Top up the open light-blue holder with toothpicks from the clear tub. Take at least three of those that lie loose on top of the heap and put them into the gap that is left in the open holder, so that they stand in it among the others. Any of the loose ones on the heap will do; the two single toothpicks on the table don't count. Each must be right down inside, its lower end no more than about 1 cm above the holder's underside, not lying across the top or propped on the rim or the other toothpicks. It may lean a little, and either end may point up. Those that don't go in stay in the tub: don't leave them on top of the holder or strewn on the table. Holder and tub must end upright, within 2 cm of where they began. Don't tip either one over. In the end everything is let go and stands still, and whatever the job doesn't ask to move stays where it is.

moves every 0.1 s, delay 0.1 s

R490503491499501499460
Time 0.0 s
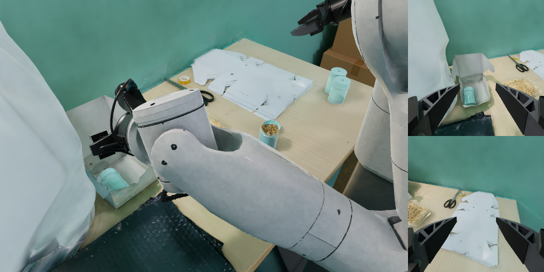C543 R568604474427559536545501589080e680527434 L463601363455557569584500554081e563591292

R480506481499503499460
R471507471498502499460
R471508470497502499461
R470507471497501499473
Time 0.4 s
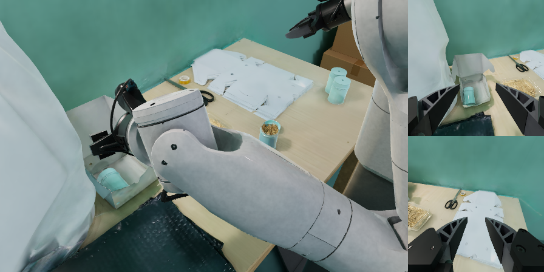C543 R561606468431560539550501587029e675529440 L463601363455557569584500554081e563591292

R480505479498500499489
R480505480498501499500
R477508478498503498500
R470508470498501498500
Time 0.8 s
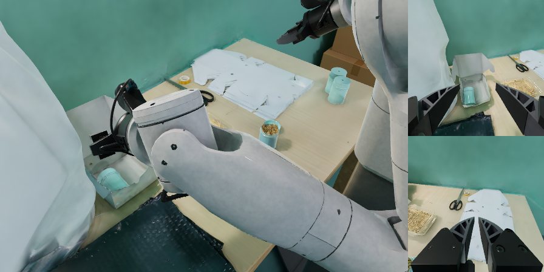C543 R552609461434563541554502584009e664531451 L463601363455557569584500554081e563591292

R480506478
R480506479498501499500
R477508479498504498500
R470507472498502499500
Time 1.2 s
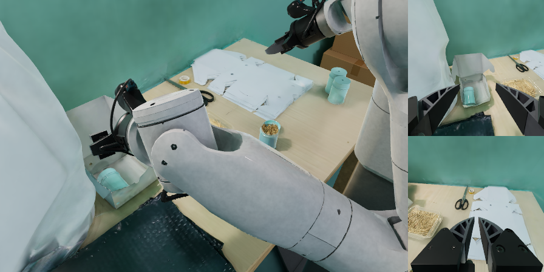C543 R544612453437565542558503582009e647534460 L463601363455557569584500554081e563591292

R479505481
R480506482498502499500
R477508480497505497500
R470508473497504498500
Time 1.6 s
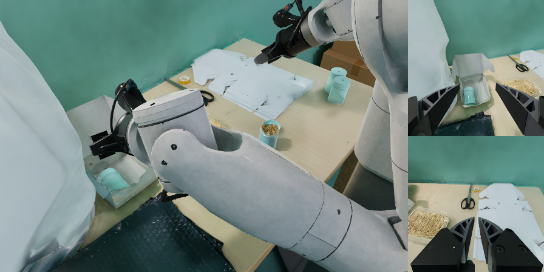C543 R536615445441568543562504579009e629538465 L463601363455557569584500554081e563591292

R479505482
R480506482498502499500
R478509480498505498500
R471510474497505498500
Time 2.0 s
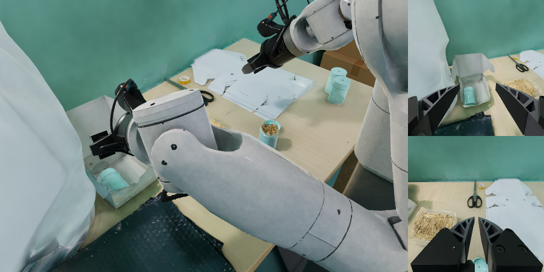C543 R526618436446571544567504574009e611543463 L463601363455557569584500554081e563591292

R480507482498503499500
R480507483498504499500e466502490
R478511480497506497500e459503485
R472511475497505497500
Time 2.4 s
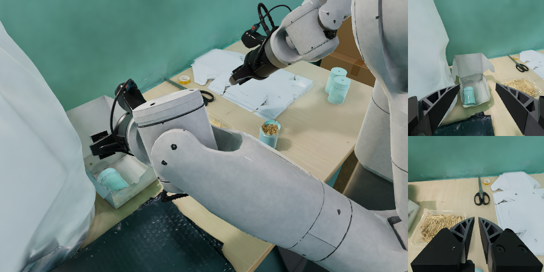C543 R519622429451574545571505570009e598547459 L463601363455557569584500554081e563591292

R481507484497504499500
R482510484497506498500
R479515482496509496500e464500478
R475515476495509496500e460498473
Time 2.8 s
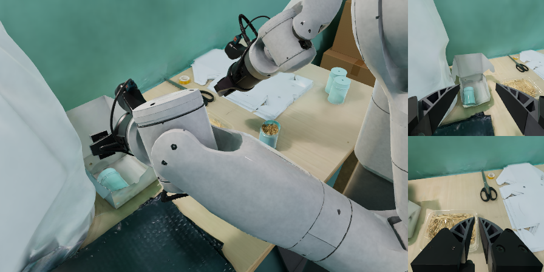C543 R510628420460580545579505561009e584550452 L463601363455557569584500554081e563591292

R482508487498505498500
R487511489497506498500
R489514490496508496500e481499483
R488513489496508496500e479495482
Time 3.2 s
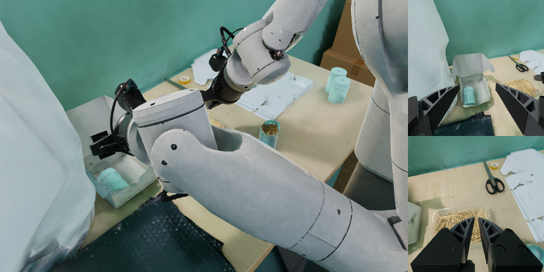C543 R505632416467583545584504554009e575551445 L463601363455557569584500554081e563591292

R488508494498506498500
R493508496498504499500
R496508496498503499500
R498507497e490491493
